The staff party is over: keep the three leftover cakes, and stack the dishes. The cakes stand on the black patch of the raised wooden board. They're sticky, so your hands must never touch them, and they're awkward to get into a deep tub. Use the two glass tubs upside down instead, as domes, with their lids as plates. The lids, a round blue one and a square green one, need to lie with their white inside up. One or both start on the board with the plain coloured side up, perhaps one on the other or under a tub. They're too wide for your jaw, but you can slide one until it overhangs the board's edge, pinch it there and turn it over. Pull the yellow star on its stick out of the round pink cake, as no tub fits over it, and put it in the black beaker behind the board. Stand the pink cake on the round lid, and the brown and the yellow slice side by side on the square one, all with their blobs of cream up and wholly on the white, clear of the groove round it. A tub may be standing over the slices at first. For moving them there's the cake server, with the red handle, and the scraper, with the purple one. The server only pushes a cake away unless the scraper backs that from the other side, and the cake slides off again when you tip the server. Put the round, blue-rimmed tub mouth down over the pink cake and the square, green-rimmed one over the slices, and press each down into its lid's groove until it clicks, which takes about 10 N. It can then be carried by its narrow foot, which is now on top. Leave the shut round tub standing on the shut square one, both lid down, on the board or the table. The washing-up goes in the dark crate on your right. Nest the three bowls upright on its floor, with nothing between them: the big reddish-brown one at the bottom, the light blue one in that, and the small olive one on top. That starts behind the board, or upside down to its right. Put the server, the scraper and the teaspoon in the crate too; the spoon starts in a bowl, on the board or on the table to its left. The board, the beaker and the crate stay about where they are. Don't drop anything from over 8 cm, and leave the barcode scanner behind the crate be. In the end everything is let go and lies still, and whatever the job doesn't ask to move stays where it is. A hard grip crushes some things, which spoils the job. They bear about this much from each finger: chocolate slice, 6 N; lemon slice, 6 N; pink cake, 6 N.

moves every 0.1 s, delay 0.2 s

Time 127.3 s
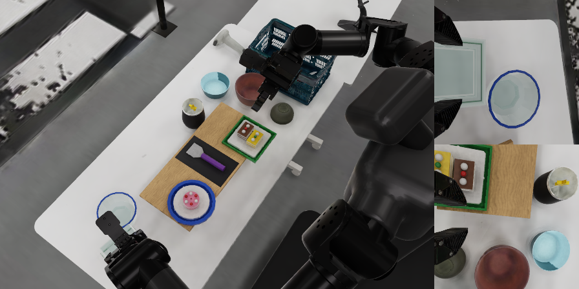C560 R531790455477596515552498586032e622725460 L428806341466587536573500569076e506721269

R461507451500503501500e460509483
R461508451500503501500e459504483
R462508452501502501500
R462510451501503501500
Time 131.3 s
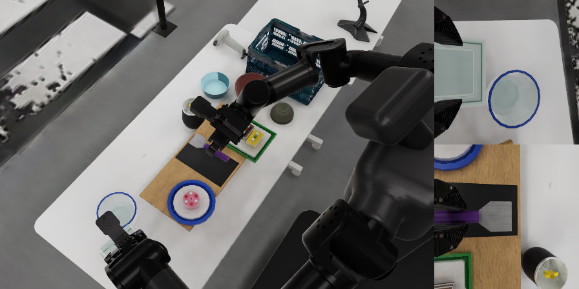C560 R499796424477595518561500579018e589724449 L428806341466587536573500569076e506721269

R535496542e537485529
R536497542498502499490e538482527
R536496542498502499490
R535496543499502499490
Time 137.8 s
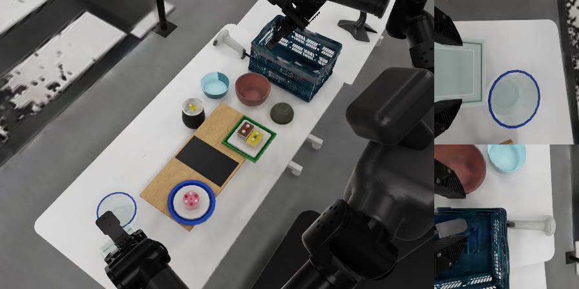C560 R552786528469592525563500578054e632702471 L428806341466587536573500569076e506721269

hold
hold
R497513500500500500492
R496526500500500500492
R497532496500500499488
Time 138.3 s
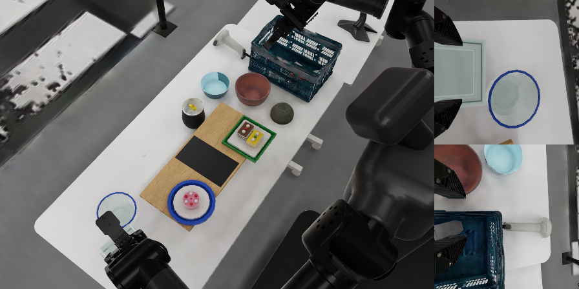C560 R550787529468591526563500578052e631704470 L428806341466587536573500569076e506721269

R499528497500500499492
R499522499500500500495
R500519499
R501511499499500500460
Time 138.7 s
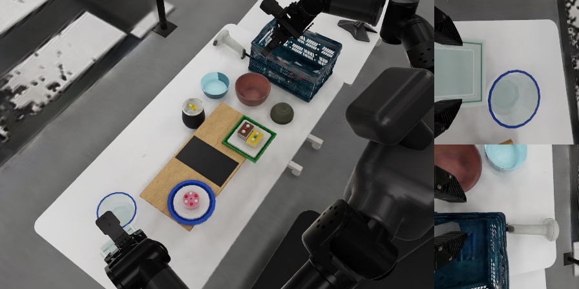C560 R549798528468591526563500578041e628707469 L428806341466587536573500569076e506721269

R500505498499500500460
R500501500500500500470
R500500500500500500490
R500500500500500500490
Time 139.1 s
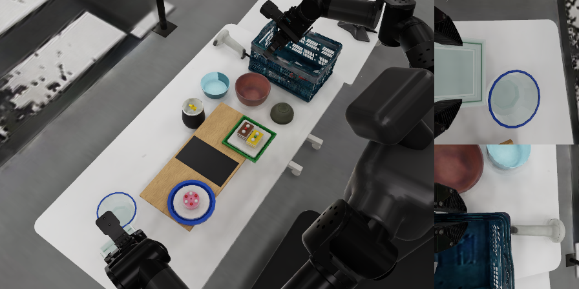C560 R549801528468591525563500578010e628709469 L428806341466587536573500569076e506721269

R500500500500500500490
R498500496500498500490
R496500492
R495500489500497500490
R495501488500497500490
R495500488500497500490
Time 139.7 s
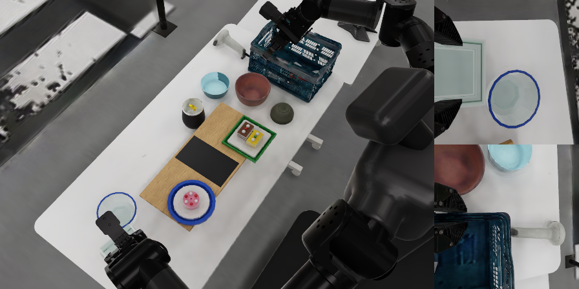C560 R548801526468591525561500579011e628709469 L428806341466587536573500569076e506721269

R496500488500497500490
R497500492
R499501497
R500501499499500500530
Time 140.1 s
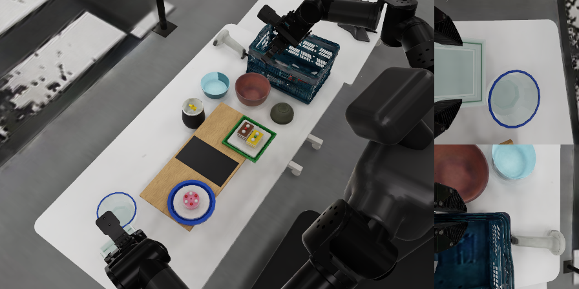C560 R547801522467591524558499581011e629709469 L428806341466587536573500569076e506721269

R500500499499500500530
R499500499500500500525
R499500499500500500510
hold
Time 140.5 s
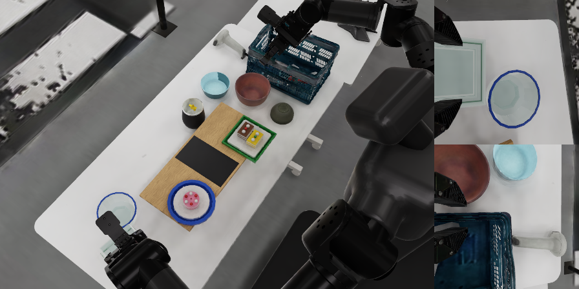C560 R547801522467591524558500581037e629709469 L428806341466587536573500569076e506721269

hold
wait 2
R500487500
R500475500
R498465503
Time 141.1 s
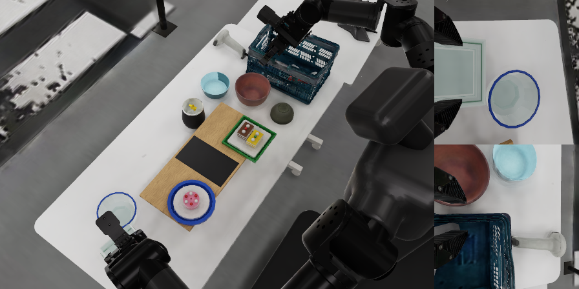C560 R547800521468592523558500581039e630708469 L428806341466587536573500569076e506721269

R498466503
R498479502
R498492502
hold
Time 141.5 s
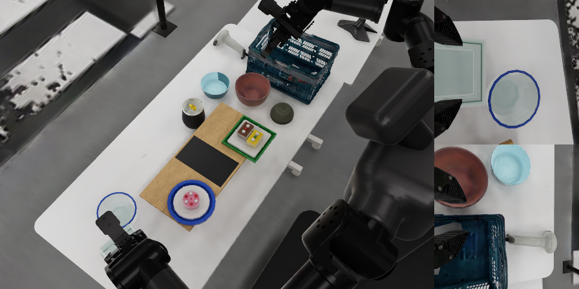C560 R546789522467591524558500581039e632704470 L428806341466587536573500569076e506721268

hold
R504495479500488504500 L517486509500506500490
R508490458500477508500 L534472518500512500490
R513492449501473508495 L541465523500515501490
R510494444500472508495 L543466523500515501490
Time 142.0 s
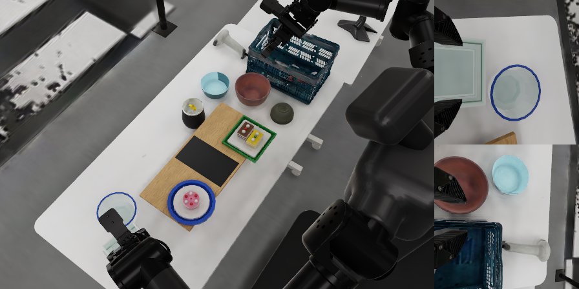C560 R547786514458589518545503589039e639701469 L435800344469587539578500563076e507718266

R511499444500472507495 L543467523500514500490
R511503447500473508500 L542466523500514500490
R512512447499473508500 L540465523500515501490
R513518449499473507500 L539464524501515501490
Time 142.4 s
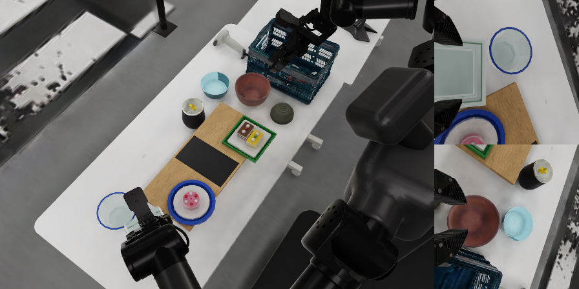C560 R550783493443582499505505600034e655695467 L453787352478587544589500545076e507712261

R513524449499473507500 L541469527501515500490
R513526451500473508500 L541473528500515500490
R513526458499477506500 L542481534501515500490
R511523463499480505500 L542488537501515500490
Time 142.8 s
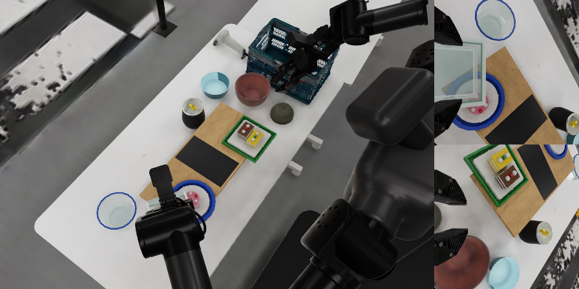C560 R553791472438575475464502593034e659695465 L469775362487587547597500526076e504711263

R506515476500487504500 L542495539500515500490
R505511485499492502500 L541497541500514501490
R503505494500496501500 L542499543500514500490e486506536
R502502498 L542499542501515499490e485500537
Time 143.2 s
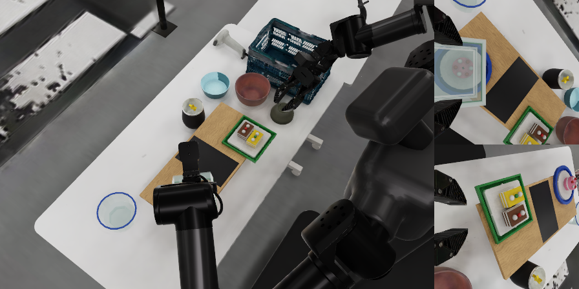C560 R556797461441571461445500584034e658699465 L486772377497587549600501506076e500715274

L538500541500515500490
L540501541500514500490
L538502544500514500490
L535504544499515500490e489489546
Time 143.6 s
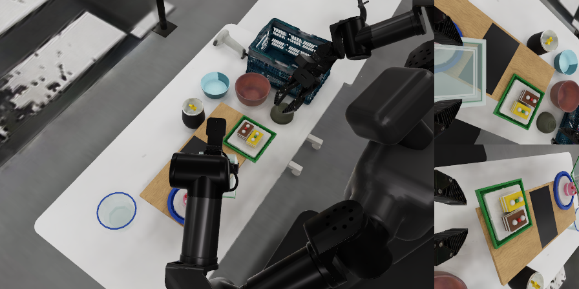C560 R556798460441571461444500583034e658699465 L504771394508587550599500484076e496717291

L531506546499515500490e489482547
L526508547499514501490
L525510549499514500490
L524510550500514500490
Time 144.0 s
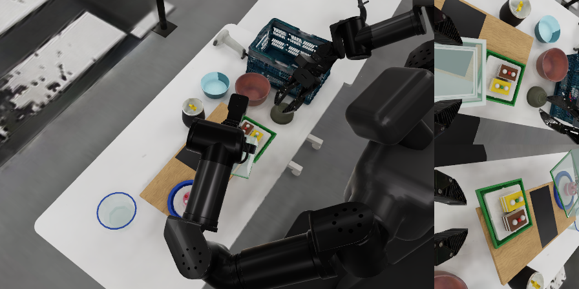C560 R556798460441571461444500583034e658699465 L517773414518587547593500464076e494714311

L521510549499513501490
L522511549499513500490
L515514536500510500490
L507520521499506501490
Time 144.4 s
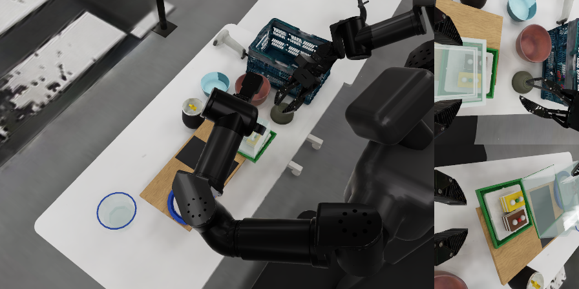C560 R556798460441571461444500583034e658699465 L528776435528586542584500445076e496710330

L501519508
L502514503
L499508500
L502504499
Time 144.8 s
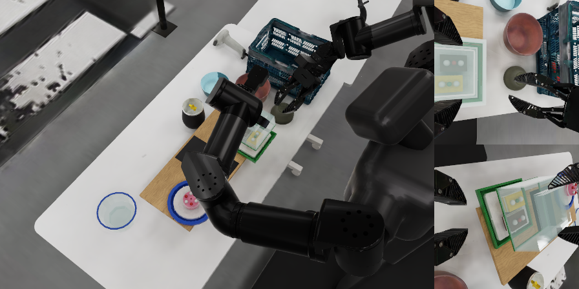C560 R556798460441571461444500583034e658699465 L530782440529587540581501441076e499709338

L502501500
L502501500
L502501500
L502501500
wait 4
L502509499
L503517498500500499490
L502524497
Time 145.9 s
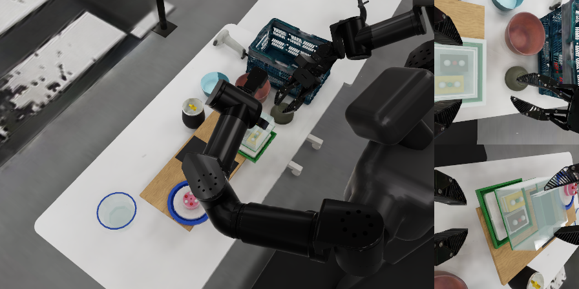C560 R556798460441571461444500583034e658699465 L530784440529587540580501441076e500711338

L499526498
L499520498
L500513498
L500507500
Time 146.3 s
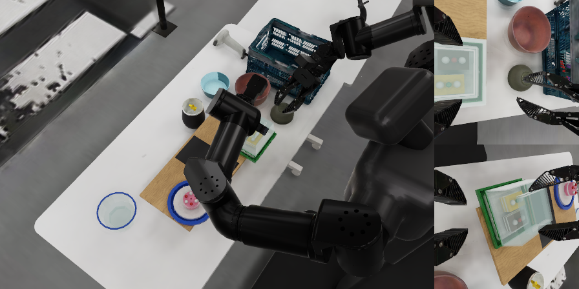C560 R556798460441571461444500583034e658699465 L531793439530587540580499441076e501714337

L500507500
L500507500
L499507499
L500508498
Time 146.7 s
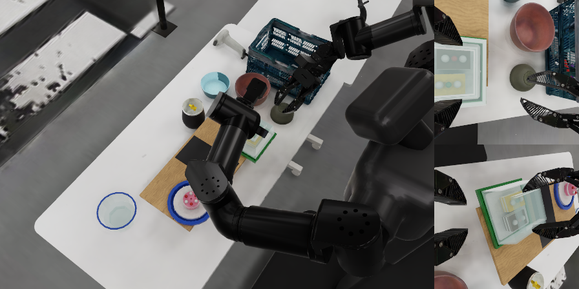C560 R556798460441571461444500583034e658699465 L531795440530586540580500441076e502716337

L500509497
L500508497
L500505498
L500505497
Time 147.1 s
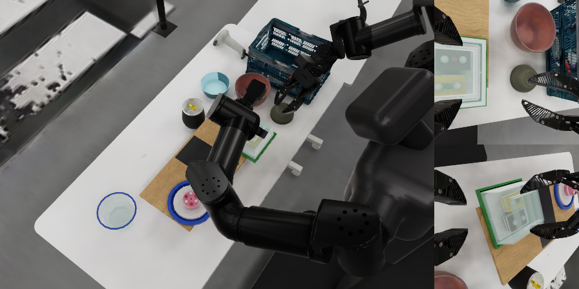C560 R556798460441571461444500583034e658699465 L531797440530586541580500441076e502716337

L500505497
L500505497
L500505497
L500504497
L500504497
L500505497
L500505497
L500504497
L500504497
L500505497
L500505497
L500504497
L500500498
L500496499
L500492499
L500488500
L499489502
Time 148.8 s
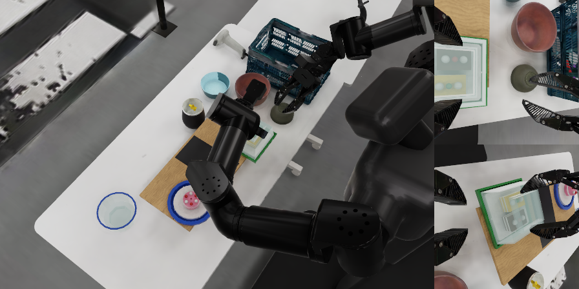C560 R556798460441571461444500583034e658699465 L531796439530587539581499441076e502716337

L499492503
L499496502
L499496502
L499496502
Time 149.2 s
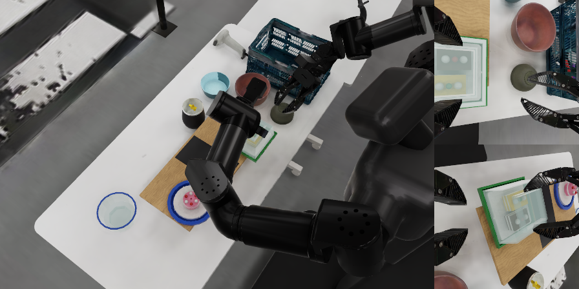C560 R556798460441571461444500583034e658699465 L531794439530587539581499441076e501715337

L499496502
L500496502
L500498501
hold
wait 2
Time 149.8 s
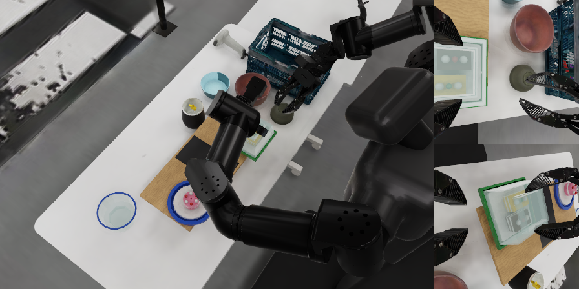C560 R556798460441571461444500583034e658699465 L531794440530587540581499441076e502714338

R499503509498512498495 L491501507
R497505517495524495495 L482503513
R499506518495526494500 L476505515
R497505517495526495500 L477507513
R497504518495526495500 L486509508
R497504518495526495500 L494512503
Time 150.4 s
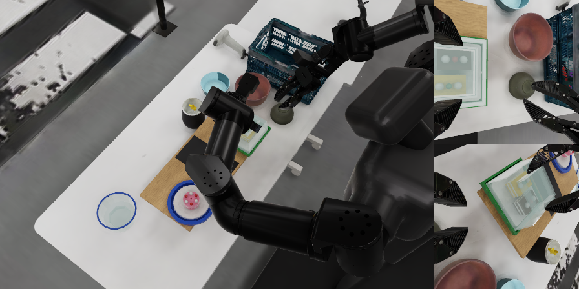C560 R555800469435573480480509598030e659697464 L524794446531586540580499440076e503713341

R496503519495526495500 L499509499499500500527
R495503519495526495500 L501505498499500500527
R494503519495526495500 L500503498499499500524
R494503518495526495500 L499505497499499500513
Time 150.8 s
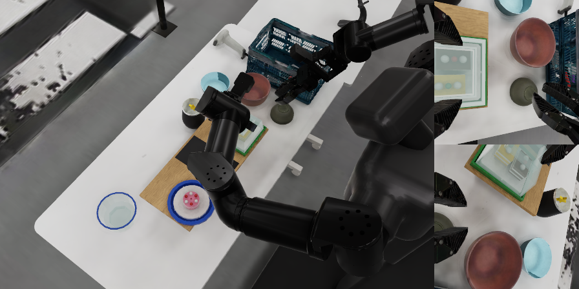C560 R555803478438578501521516596030e659698464 L522796447530586541580500440089e504714343

R494503520496526495500 L500505497
R494503520496526496500 L500506496
R493503520496527496500 L499505497
R494503521495527496500 L499503497
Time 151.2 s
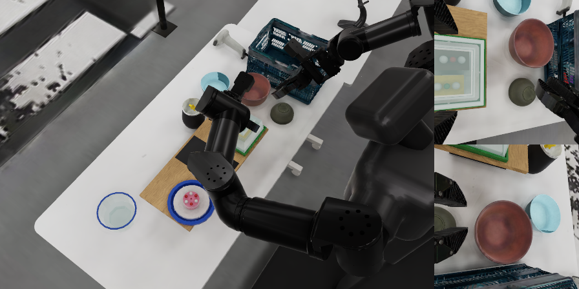C560 R555805486448584518558519579030e655701465 L522796447530586541581500441103e504714343

R493503521495526496500 L499502499
R494503522496527495500e485524497
R493503521496527496500e483527496
R495504520495527496500
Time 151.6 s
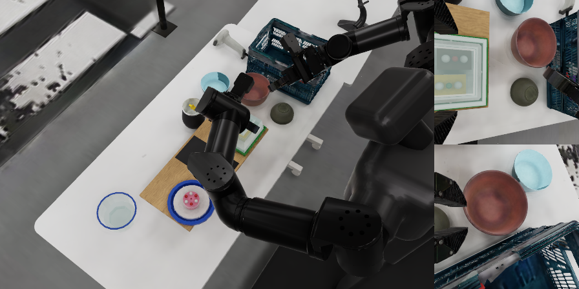C560 R554808494466589530586517548030e650708465 L522797446530587540581499441103e504714343

R496503519496524496495
R494501516497521498495
R495500512498515499500
R496500508499509499500
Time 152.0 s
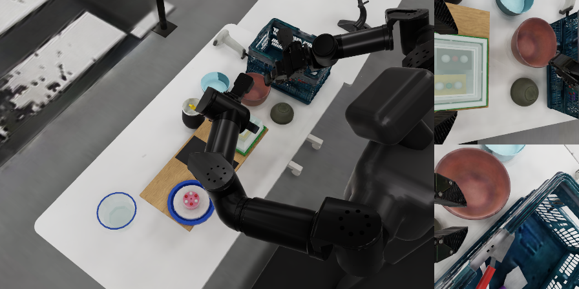C560 R553810501483593533598513514026e643716464 L522797447530587540581499441103e504714343

R497499505499504500500
R497499502
R498498502
R498498501
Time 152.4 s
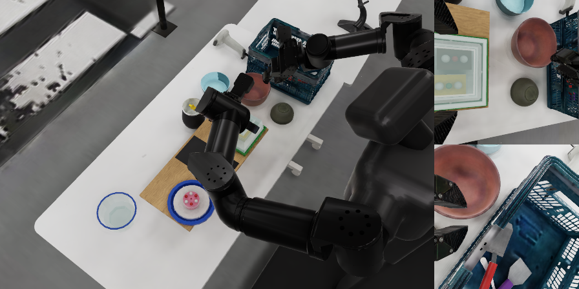C560 R553810503487593533599512506025e639719464 L522797447530587540581499441103e504714343

R497498501
R497498501
R498499501
hold
hold
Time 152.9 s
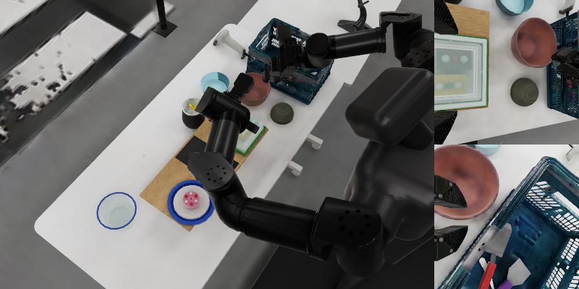C560 R553810503486593533599512506025e639719463 L522797447530587540581499441103e504714342

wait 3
R499517501 L494487494500498500500
R499535502 L487475489500495500500
R502535500 L466478478502487500486
R503525501 L454490467502482499486
R501511502501500499475 L447500457501480498477
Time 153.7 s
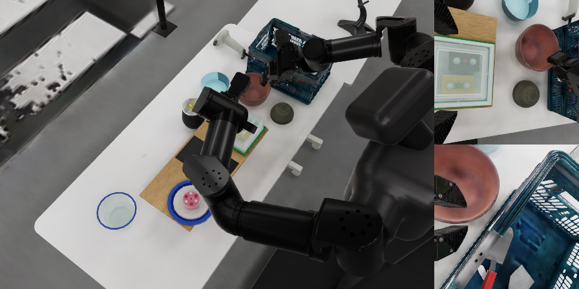C560 R551819504486593533599513506025e636722462 L515791442526586544586500449101e500713335

R502504500500500499475 L451498460502480498484
R502501500500500499484 L450498459502479498480
R503501500500500499493 L450497460502480498486e500513454
R503501500500500499493 L449498460502480499481e503512458
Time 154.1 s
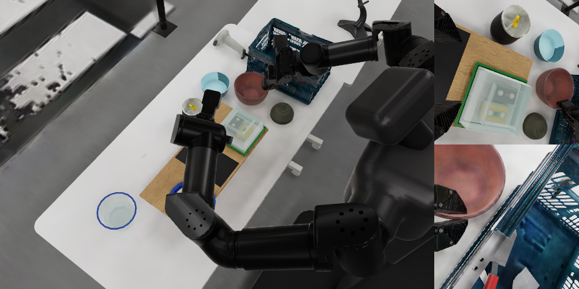C560 R551822504486593533599513507007e634724461 L493791425514585551597498477077e495716316

R503501500500500499493 L450498460503479498486
R503501500 L448501458502479498483
R502501500 L447503459502479499489
R502497500 L448506460502479499488
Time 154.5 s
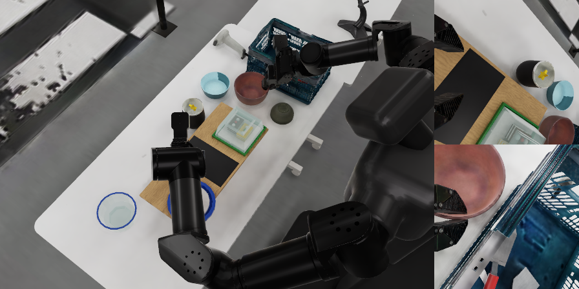C560 R551822504486593533599513507007e634724462 L471792408499584555600496507056e495719300

R502492500 L447510458502479498493
R500481500 L447512458502479498492
R496472500 L446514457501479499495
R493464503 L447514457501479499493e508510492
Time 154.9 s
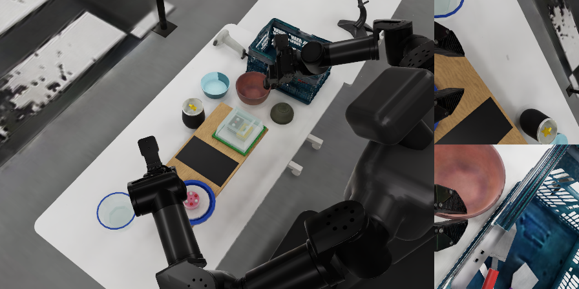C560 R554819503489594533599510506007e636722462 L449795392485582555593493536045e497721291

R492461503501500503493 L447514457502478498495e507510496
R492474503e506496501 L448514457502478498493
R492488502e502502499 L447514457502479498494
R496497500 L453512462502481498493
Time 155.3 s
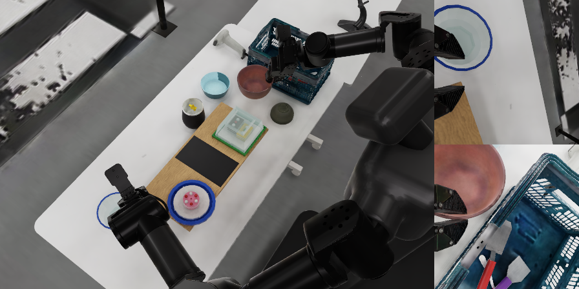C560 R553808504488593533599511507007e639719464 L427801375470582550578491562038e499723289

R496497501 L458510466501483499495
R494496501 L470505478501488500500
R495496501 L481503486501492500500
R496497501 L491500494501496500500
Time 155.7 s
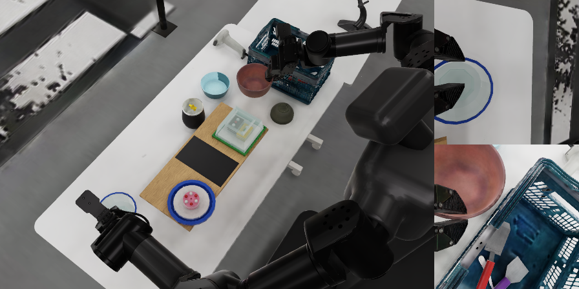C560 R553808504488594533599511506007e639719464 L411807362461581543561488578032e499724292

R497497501 L496498498
R498498501 L498497500
R498499501 L498497500
L498497500
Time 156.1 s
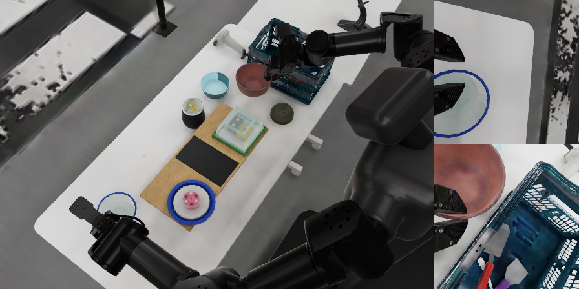C560 R552807504487593533599512507007e639719464 L409807360460581542559488580031e498724293

L498498500
hold
hold
hold
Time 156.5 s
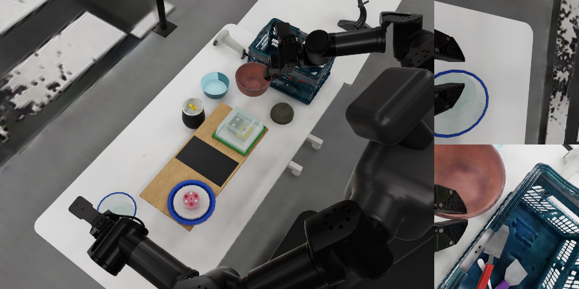C560 R552807504486593533599512507007e640718464 L408807360459581542559488580031e498723294

hold
R498478496 L497512504500503500500
R496456493 L494524507500506500500
R492444494502499502493 L497531507499504499500
R492445494 L497531503
R499454498 L498523501
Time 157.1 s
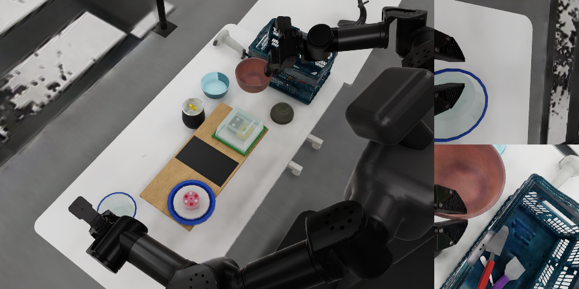C560 R550793502486593534599512507007e641714465 L406814363462581545563487576031e498723302

R502459506 L499517500
R512470518501499500493 L498508498499499500469
R517479525 L501503499499500500469
R526490536501500500493 L500501498499500500479
